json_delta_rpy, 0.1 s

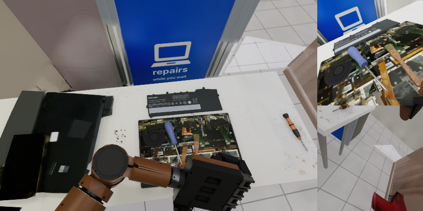R 342 -554 165, 77 0 -63, 0 100 0, 150, tips -94 -46 167, -184 -206 115, -161 -231 111, -38 -91 42, -19 -109 35. L 344 35 23, 61 -5 -79, 21 -95 23, 21, tips -92 82 140, -84 98 142, -61 115 140, -37 91 42, -18 109 35. Camera 271 188 587, 47 0 -89, -1 -100 0

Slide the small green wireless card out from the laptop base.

{"left": {"position": {"x": 1.2, "y": -0.9, "z": 0.6}, "rotation": {"roll": -0.3, "pitch": 1.0, "yaw": 2.6}, "grip": 0.13}}
